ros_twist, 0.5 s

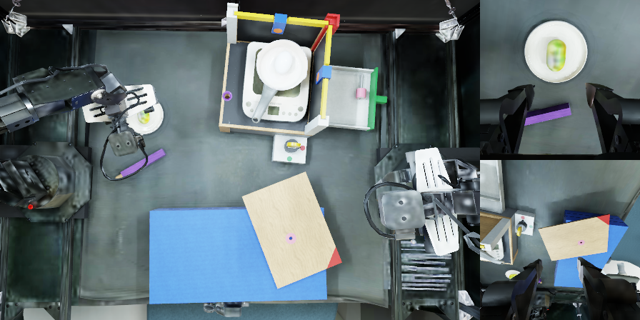R -32 -260 302, -6 33 -94, -99 -15 1, 45. L 167 236 103, -2 -4 -100, 27 -96 3, 56. Camera -4 5 848, 8 -2 -100, 0 -100 2

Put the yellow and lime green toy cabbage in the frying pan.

right_twist: {linear: {x: 0.001, y: 0.001, z: 0.001}, angular: {x: 0.00, y: 0.00, z: 0.00}}
right_gripper: {position: 0.045}
left_twist: {linear: {x: 0.013, y: 0.003, z: -0.046}, angular: {x: 0.04, y: -0.02, z: -0.13}}
left_gripper: {position: 0.056}
